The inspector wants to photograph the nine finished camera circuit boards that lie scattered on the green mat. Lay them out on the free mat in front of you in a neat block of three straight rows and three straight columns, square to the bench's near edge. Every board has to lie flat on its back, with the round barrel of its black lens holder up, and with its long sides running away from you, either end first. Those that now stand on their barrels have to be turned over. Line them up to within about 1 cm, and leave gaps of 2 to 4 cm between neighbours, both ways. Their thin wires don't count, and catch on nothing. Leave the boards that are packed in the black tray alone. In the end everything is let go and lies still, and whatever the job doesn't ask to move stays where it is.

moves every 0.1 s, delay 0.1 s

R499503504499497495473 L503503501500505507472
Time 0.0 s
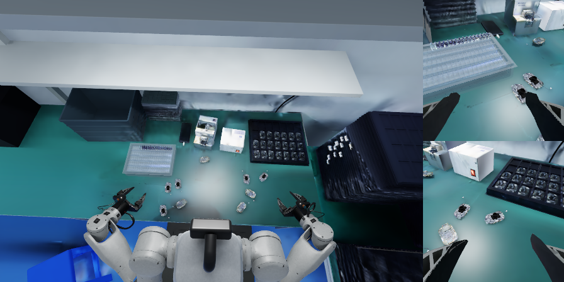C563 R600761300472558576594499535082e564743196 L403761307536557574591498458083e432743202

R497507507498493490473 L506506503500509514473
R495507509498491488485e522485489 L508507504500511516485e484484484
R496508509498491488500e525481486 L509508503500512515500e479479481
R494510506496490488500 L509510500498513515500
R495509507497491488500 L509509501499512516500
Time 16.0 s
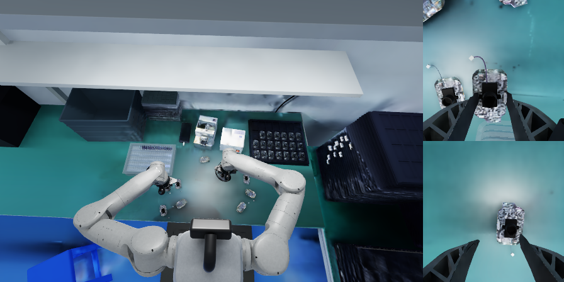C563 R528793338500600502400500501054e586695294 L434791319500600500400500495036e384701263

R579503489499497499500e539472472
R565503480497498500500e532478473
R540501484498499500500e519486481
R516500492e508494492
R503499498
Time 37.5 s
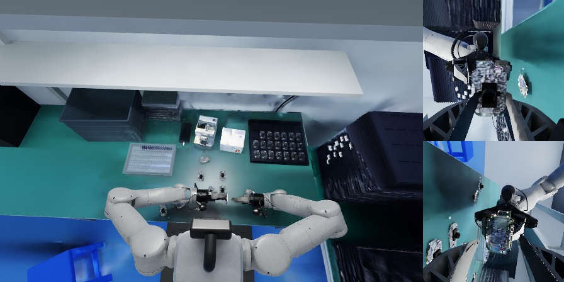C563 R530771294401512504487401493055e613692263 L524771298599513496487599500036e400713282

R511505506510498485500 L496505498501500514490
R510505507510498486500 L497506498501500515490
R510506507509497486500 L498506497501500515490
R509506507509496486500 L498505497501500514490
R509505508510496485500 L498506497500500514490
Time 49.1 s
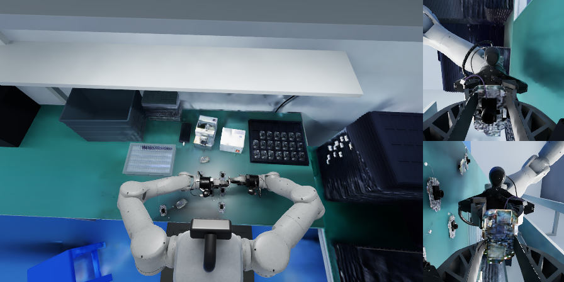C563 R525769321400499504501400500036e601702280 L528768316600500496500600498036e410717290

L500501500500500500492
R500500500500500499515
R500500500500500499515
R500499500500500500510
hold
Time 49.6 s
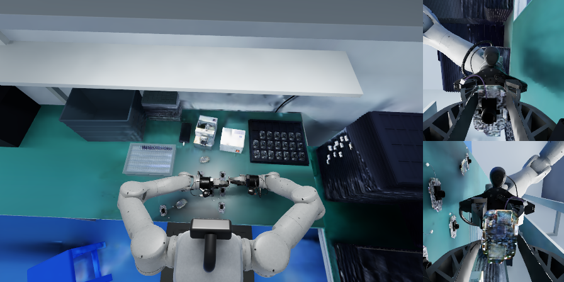C563 R525769321400500504500400500049e601702280 L528768316600500496500600498036e410717290

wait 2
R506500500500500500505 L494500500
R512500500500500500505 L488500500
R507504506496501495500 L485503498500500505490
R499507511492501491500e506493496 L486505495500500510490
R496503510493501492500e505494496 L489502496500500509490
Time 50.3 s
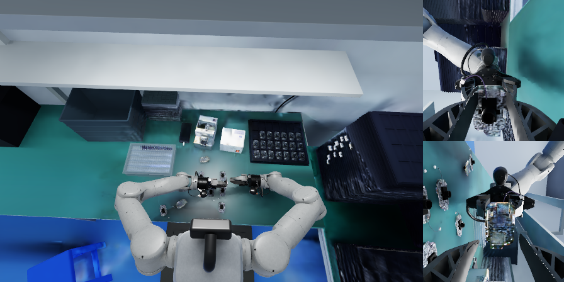C563 R527771322400505504495400505054e602701279 L525770316600505496495600498036e407715289

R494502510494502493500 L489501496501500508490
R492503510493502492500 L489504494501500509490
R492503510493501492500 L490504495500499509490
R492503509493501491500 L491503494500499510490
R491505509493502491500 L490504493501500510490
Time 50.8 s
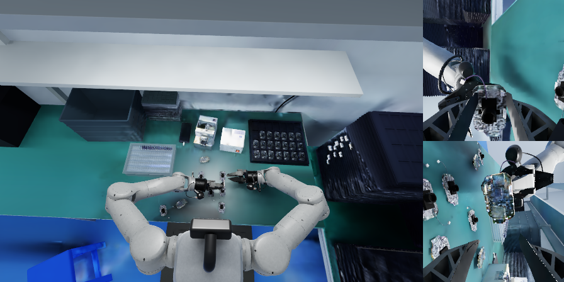C563 R524774328402522506480404519054e603696279 L520772313598522496478598499036e401708286

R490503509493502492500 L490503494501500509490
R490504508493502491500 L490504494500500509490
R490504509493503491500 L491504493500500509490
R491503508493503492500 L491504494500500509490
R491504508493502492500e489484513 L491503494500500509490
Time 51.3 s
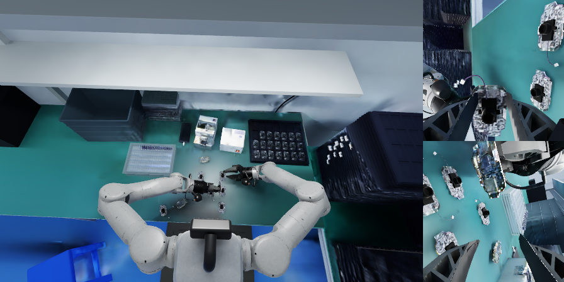C563 R520776333408538507466412534054e601690283 L515775309592538496462592500036e397703284

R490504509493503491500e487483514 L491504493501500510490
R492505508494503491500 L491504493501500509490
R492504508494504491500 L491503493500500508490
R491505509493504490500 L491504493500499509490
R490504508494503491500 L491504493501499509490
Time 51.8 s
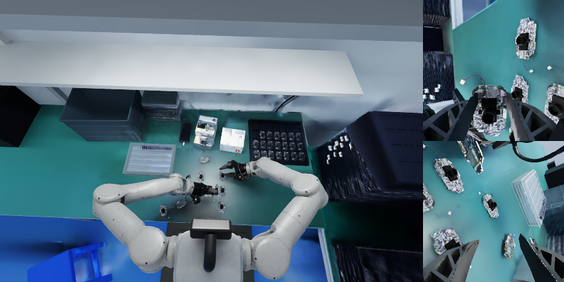C563 R516779338416553507456424548054e596684288 L510778306584554496446584500036e394699282

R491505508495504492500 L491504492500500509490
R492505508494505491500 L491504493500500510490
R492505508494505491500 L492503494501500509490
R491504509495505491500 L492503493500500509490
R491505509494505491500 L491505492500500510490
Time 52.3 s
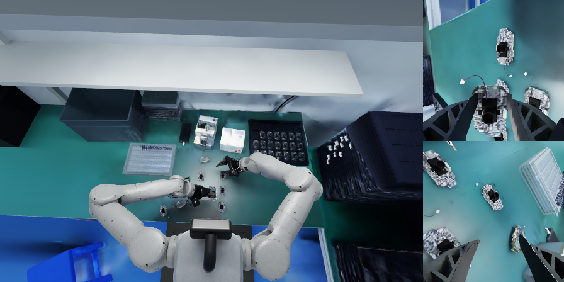C563 R511782343427568507450439561054e588678294 L505781302572569497431572501036e393696282

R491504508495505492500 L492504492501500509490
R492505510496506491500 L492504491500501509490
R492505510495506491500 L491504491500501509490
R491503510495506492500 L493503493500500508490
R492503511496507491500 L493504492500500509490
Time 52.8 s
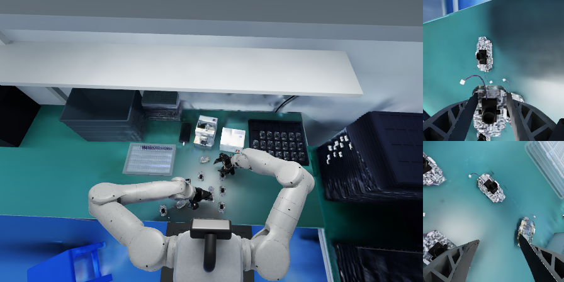C563 R507785347440579507449455573054e579675299 L500784298560580498420560501036e393694283

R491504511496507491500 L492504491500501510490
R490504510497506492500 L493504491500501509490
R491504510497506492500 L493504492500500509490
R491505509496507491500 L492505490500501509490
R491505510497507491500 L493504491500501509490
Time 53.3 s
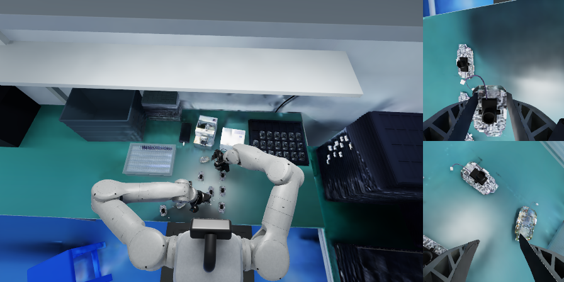C563 R503787353455589508452468582054e569674303 L496786295545589498411545502036e396693286

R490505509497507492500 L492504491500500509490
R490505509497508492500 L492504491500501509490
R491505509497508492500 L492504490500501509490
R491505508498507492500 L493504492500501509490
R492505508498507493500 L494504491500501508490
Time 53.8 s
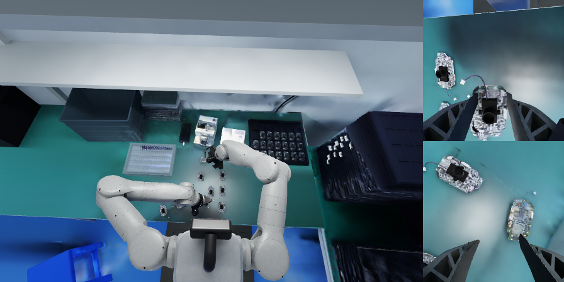C563 R499790358470595509460479589054e558675305 L491789291529596499404529502036e400693290

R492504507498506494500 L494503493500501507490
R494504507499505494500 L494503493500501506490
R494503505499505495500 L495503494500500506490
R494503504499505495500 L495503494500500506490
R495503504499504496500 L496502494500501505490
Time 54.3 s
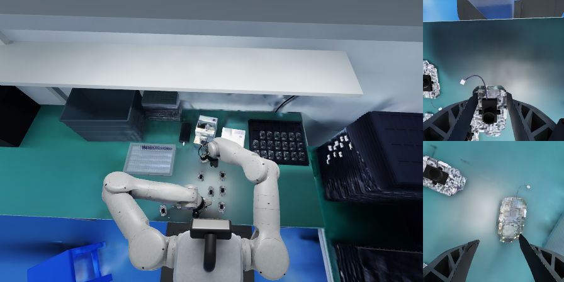C563 R496791361481598509467485593054e550678306 L489791289519598500402519502036e404694294

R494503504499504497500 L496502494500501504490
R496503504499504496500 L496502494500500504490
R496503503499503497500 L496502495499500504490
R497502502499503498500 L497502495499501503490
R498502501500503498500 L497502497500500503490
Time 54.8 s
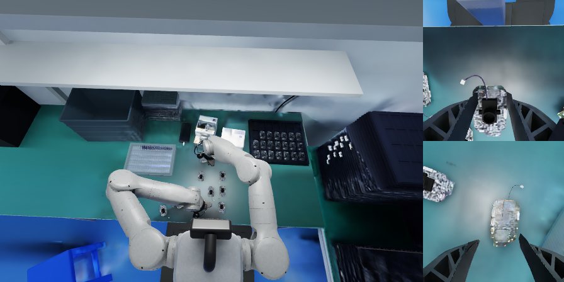C563 R494792363487599509472488595054e543681307 L487791287512599500401512503036e407694296

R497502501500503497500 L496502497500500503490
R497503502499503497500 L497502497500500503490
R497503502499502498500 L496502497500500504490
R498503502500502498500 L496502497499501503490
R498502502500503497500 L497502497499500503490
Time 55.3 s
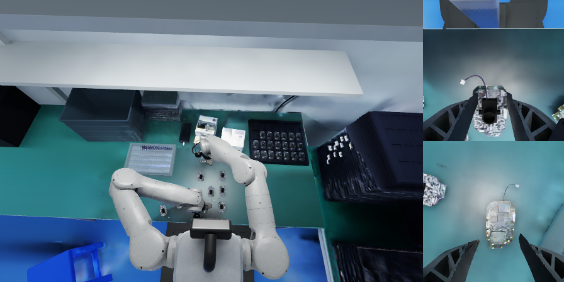C563 R493793364492599509475489596054e539683306 L486792286507600500400507503036e410695298

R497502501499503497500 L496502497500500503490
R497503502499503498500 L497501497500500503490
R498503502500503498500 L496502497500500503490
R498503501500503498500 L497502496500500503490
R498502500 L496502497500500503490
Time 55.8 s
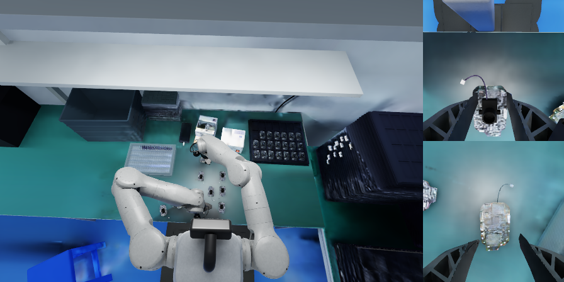C563 R492794366497600509480490597054e535686306 L484793285502600500400502503036e412695299

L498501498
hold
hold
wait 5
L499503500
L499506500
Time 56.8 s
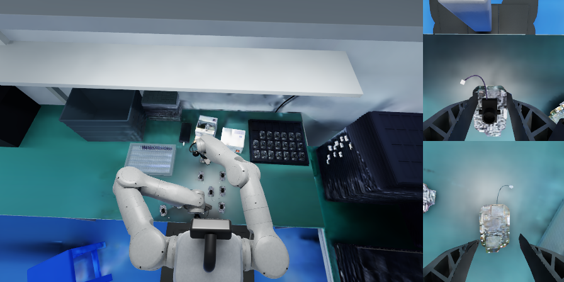C563 R492794366498600509481491598054e534687305 L484793285500600500400500503036e413696300

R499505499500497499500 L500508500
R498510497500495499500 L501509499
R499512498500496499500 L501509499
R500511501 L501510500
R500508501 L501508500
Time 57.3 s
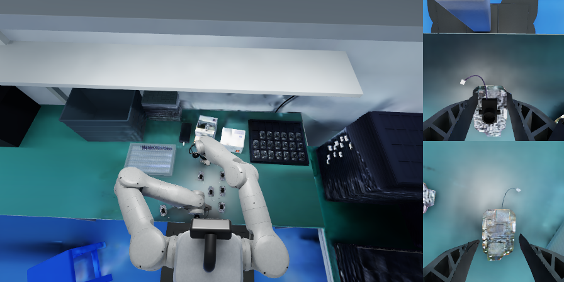C563 R491798365498600508476491597054e532689305 L483798284500600500400500503036e414697300

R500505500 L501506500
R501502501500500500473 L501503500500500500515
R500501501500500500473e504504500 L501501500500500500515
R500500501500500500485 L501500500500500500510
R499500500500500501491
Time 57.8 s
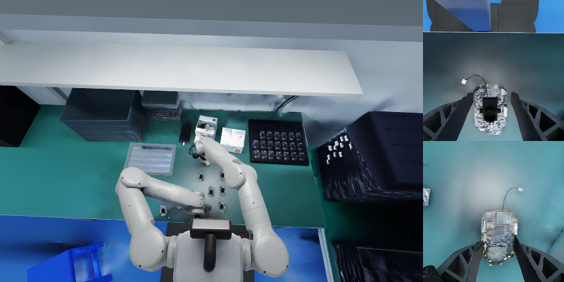C563 R491799365499600509476491597036e532692305 L483800284500600500400500503049e414699300

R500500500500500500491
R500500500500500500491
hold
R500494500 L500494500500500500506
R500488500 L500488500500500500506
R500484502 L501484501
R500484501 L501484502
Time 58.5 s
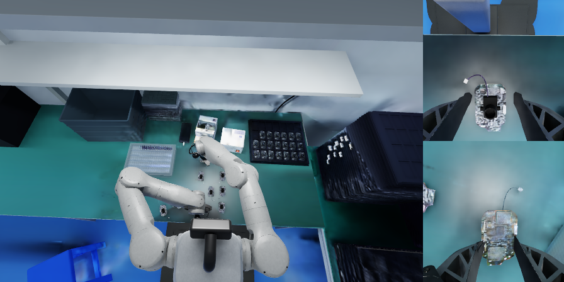C563 R491797365499600508476492597036e533690305 L483797284499600499400499503055e414697300

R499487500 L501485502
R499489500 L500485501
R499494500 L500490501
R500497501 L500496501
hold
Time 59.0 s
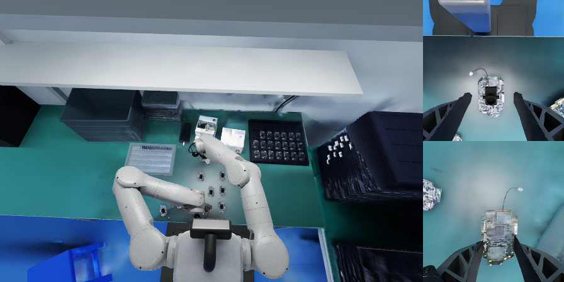C563 R491792365499600508476491597036e535686306 L483791284499600500400499503055e412694300

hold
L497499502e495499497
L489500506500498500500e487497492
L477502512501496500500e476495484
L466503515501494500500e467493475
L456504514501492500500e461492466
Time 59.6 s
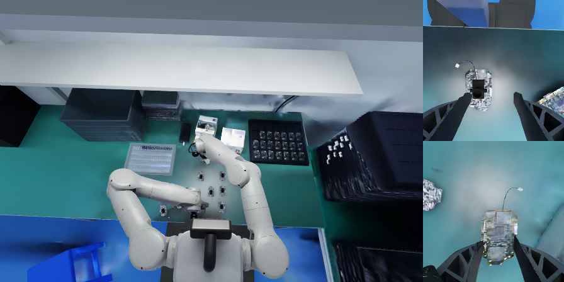C563 R491792365499600508476492597036e535686306 L477792288499600500400499500055e406693295

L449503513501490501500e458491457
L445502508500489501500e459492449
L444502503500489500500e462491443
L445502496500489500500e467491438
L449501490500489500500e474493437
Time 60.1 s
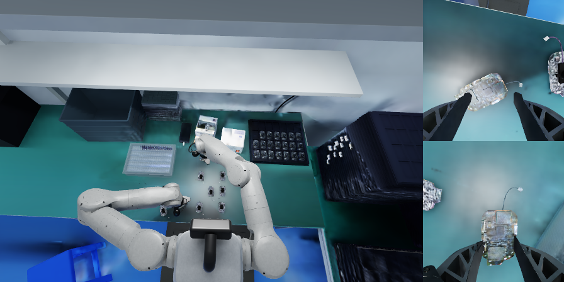C563 R491792365499600508476492597036e535686306 L451793292498600501401498484055e387689272

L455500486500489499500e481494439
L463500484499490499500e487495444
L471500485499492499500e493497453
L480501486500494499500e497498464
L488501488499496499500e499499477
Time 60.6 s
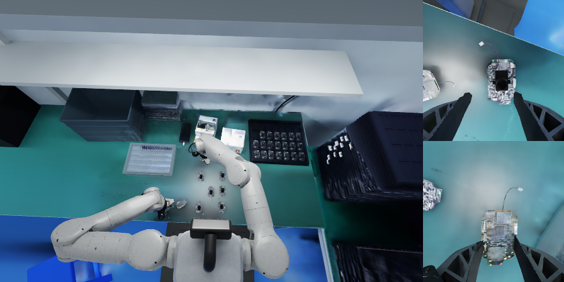C563 R491792365499600508476492597036e535686306 L431793286499600500405499469055e378687247

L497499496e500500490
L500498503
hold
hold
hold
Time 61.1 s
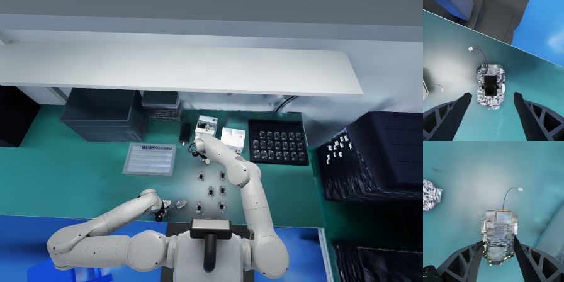C563 R491792365499600508476492597036e535686306 L429793285500600500406500467055e378686242

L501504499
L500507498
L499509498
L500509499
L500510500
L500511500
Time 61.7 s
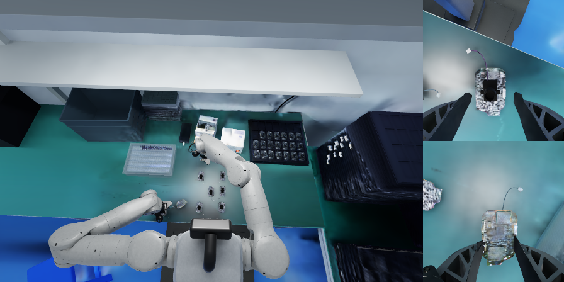C563 R491792365499600508476492597036e535686306 L430797284500600500406500467055e378687244

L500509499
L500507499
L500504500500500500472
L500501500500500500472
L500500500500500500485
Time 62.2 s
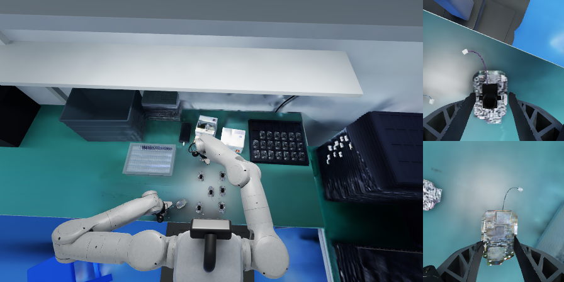C563 R491792365499600508476492597036e535686306 L430800284500600500406500467036e378687246

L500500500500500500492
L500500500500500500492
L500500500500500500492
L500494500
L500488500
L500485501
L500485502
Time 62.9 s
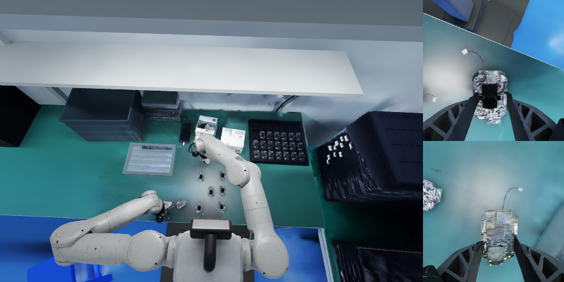C563 R491792365499600508476492597036e535686306 L429797284500600499406500467036e378687244

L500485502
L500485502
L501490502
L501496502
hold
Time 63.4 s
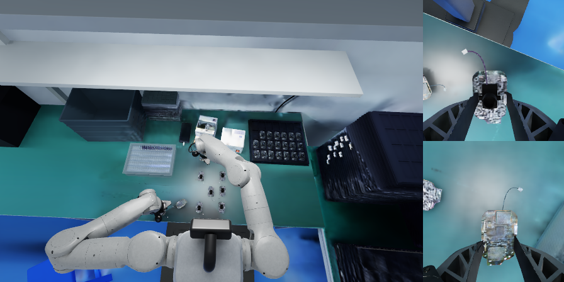C563 R491792365499600508476492597036e535686306 L429791284500600499406500467036e378686240

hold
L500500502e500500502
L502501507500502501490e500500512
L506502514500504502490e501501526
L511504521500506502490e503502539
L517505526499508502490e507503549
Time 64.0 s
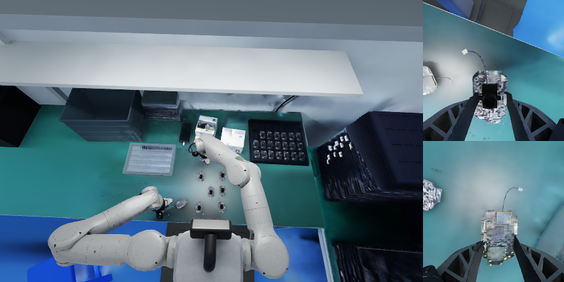C563 R491792365499600508476492597036e535686306 L431792288499600500405499470036e379687247

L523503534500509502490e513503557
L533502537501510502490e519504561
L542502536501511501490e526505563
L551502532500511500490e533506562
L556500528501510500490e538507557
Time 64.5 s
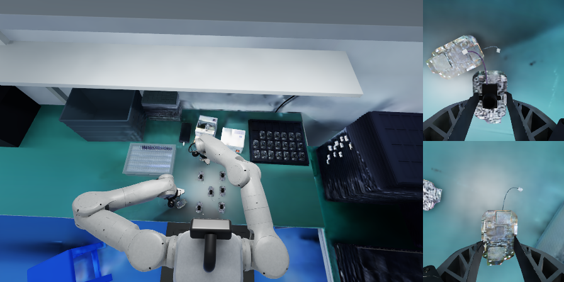C563 R491792365499600508476492597036e535686306 L447793304496600500401496485036e388688274

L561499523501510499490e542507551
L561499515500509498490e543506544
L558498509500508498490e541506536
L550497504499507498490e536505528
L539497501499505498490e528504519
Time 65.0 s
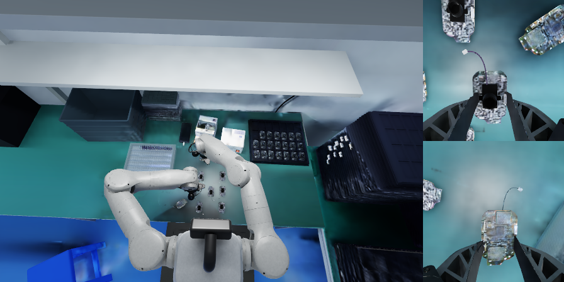C563 R491792365499600508476492597036e535686306 L476792312499600500400499500036e407691296

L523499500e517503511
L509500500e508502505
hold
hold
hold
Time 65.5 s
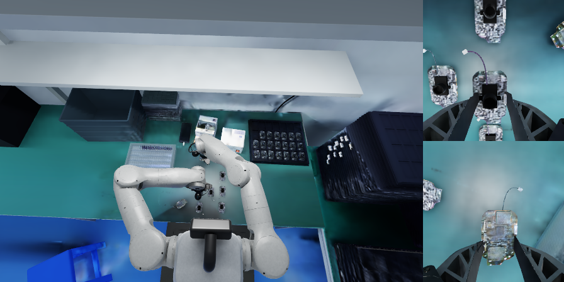C563 R491792365499600508476492597036e536685306 L484791312500600500400500503036e414692301

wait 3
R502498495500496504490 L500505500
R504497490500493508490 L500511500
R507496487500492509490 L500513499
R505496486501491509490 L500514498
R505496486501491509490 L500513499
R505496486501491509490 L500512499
